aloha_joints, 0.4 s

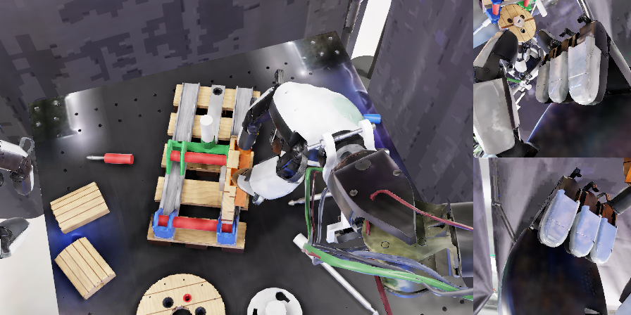R joints -20 -72 45 92 67 -107, 468 -23 137, 34 80 -49, -92 39 -1, 28, tips 33 96 71, 33 43 77, 25 75 6, 39 75 -6, 52 74 -22. L joints 36 -36 62 31 -33 16, 456 214 182, 1 -65 -76, 91 -31 28, 23, tips 23 -92 68, 22 -43 70, 23 -72 9, 39 -70 -3, 56 -67 -12. Camera 171 74 698, 47 -14 -87, -29 -96 0
[0.622, -0.627, 1.089, 0.536, -0.574, 0.281, 0.24, 0.023, -0.092, 0.068, 0.022, -0.043, 0.070, 0.023, -0.072, 0.009, 0.039, -0.070, -0.003, 0.056, -0.067, -0.012, -0.350, -1.254, 0.789, 1.600, 1.173, -1.864, 0.29, 0.033, 0.096, 0.071, 0.033, 0.043, 0.077, 0.025, 0.075, 0.006, 0.039, 0.075, -0.006, 0.052, 0.074, -0.022]

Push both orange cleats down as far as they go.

[0.622, -0.627, 1.089, 0.536, -0.574, 0.281, 0.30, 0.023, -0.092, 0.068, 0.022, -0.044, 0.070, 0.023, -0.072, 0.009, 0.039, -0.070, -0.003, 0.056, -0.067, -0.012, -0.355, -1.260, 0.798, 1.617, 1.169, -1.880, 0.27, 0.032, 0.097, 0.071, 0.033, 0.043, 0.077, 0.025, 0.075, 0.006, 0.039, 0.075, -0.006, 0.052, 0.074, -0.022]
